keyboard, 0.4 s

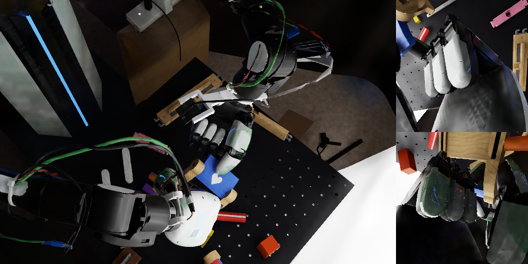R -36 749 233, 7 45 89, -77 -54 34, 14, tips 39 91 68, 39 52 72, 24 75 5, 40 72 -8, 55 70 -20. L 40 738 251, 8 42 -91, -38 85 36, 5, tips 18 -88 78, 18 -55 78, 14 -73 18, 31 -73 7, 48 -74 -3. Camera 913, 0 91 41, 100 0 0

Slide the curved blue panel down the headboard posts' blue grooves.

R> d1 r1 w1 x14 L> a3 r1 s1 z15 thumb 0 -4 1 index 0 2 1
